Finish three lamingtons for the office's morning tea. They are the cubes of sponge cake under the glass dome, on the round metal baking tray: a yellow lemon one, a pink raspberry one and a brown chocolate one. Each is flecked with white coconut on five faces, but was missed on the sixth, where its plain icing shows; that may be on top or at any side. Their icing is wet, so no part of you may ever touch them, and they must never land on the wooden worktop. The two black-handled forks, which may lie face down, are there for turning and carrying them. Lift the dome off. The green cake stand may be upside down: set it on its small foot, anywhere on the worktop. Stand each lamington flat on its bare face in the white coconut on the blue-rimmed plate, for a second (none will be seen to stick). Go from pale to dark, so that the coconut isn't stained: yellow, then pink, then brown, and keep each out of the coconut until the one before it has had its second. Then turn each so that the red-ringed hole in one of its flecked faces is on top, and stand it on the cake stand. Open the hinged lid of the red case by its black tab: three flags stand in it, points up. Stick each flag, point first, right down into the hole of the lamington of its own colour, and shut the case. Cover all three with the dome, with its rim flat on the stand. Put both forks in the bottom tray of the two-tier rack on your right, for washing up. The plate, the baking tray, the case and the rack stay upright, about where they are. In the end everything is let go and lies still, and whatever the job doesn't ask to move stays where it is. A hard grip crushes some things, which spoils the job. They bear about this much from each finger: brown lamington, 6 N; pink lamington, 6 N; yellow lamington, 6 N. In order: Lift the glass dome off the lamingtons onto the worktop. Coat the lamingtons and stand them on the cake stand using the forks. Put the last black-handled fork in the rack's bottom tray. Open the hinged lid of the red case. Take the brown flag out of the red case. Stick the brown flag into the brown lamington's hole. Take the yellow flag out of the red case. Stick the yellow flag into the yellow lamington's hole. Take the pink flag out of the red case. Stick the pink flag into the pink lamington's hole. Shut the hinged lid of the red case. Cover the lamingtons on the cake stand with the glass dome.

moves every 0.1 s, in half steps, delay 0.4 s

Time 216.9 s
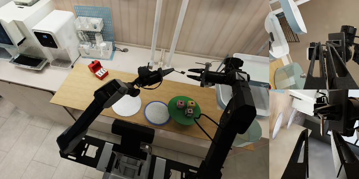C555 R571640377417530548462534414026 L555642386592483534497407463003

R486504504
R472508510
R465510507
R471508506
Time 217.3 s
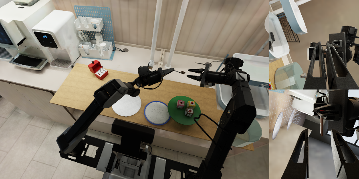C555 R571640377417530548462534414026 L555642387592483535497407463003

R483506505
R486504504
R494502502
hold
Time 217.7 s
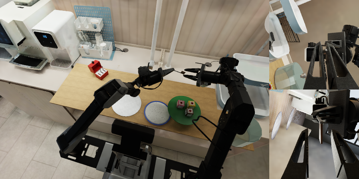C555 R566641379417529547462534414026 L555642386592483535497407463003

hold
hold
R502498499499502498474
R502498499499502498474
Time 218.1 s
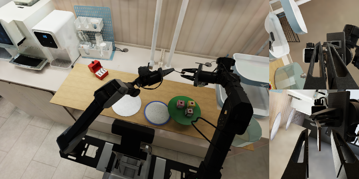C555 R563642379417529547463534414026 L555642386592483535497407463003

R500498500500500500488
hold
hold
hold
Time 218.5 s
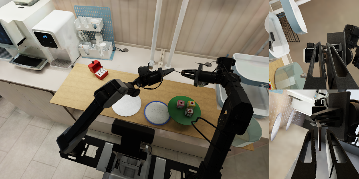C555 R564642380417530548462534414007 L555642386592483535497407463003

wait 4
L498500501500500500519
L500500500500500500519
L500500500500500500513
hold
hold
hold
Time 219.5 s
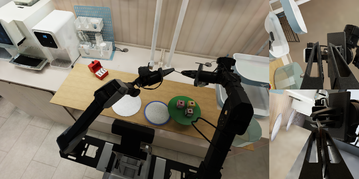C555 R564642379417530548462533414002 L556642386592483535497407464014

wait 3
L468506488
L436512476
R503504495515500479499 L400524483503500512500
R506508490528498459499 L377532506506498523500
R506506482529494453499 L364534520507494527500
R506504478529492453499 L364532518507496525500
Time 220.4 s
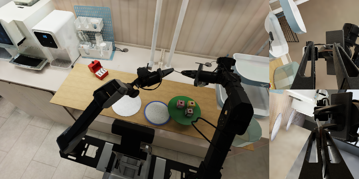C555 R564642379417530548462534414002 L552643384592482534496407463021

R508508477526490452499 L367536515507496527500
R509510473524488452499 L366538519510496528500
R511514472522486453499 L368538519508496529500
R513518470520484451499 L369540521508494531500
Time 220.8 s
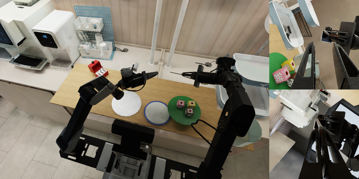C555 R565644378426542552478558421002 L530649384594494534510410458021

R514518467518482450499 L371542522509496533500
R513518465518480450499 L372544526509496533500
R515518463516476452499 L374546532509494533500
R516520460512476453499 L377548535509494535500
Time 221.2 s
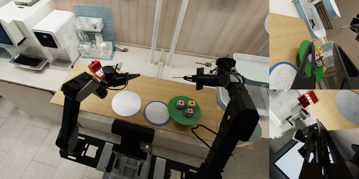C555 R568647373439557555510574434002 L505657388593511535528418451021

R518522460510474452499 L381548544510494537500
R518522458510472452499 L383544552512494538500
R518522458506472453499 L390546562512496538500
R519522456504470453499 L394554570510494539500
